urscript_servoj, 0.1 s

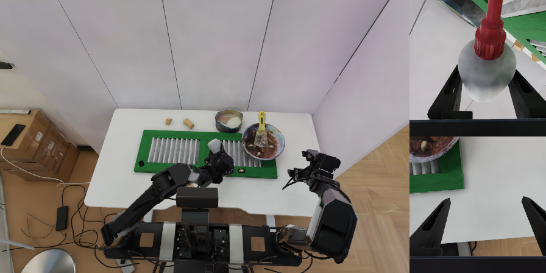R joints -23 83 -36 11 10 -15, 257 -411 185, 57 -6 -82, -10 -100 0, 97. L joints -57 144 -82 -29 51 115, 401 -58 116, 94 -2 -34, -19 81 -56, 55. Camera -117 -37 1054, 53 3 -85, 3 -100 -2
servoj([-0.4018, 1.4464, -0.6270, 0.1898, 0.1715, -0.2566]) # right
rq_move(3) # right
servoj([-0.9979, 2.5208, -1.4251, -0.5062, 0.8869, 2.0062]) # left
rq_move(112) # left

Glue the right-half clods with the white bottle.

rq_move(0) # right
servoj([-0.9480, 2.4723, -1.3069, -0.6053, 0.7718, 2.1265]) # left
rq_move(217) # left
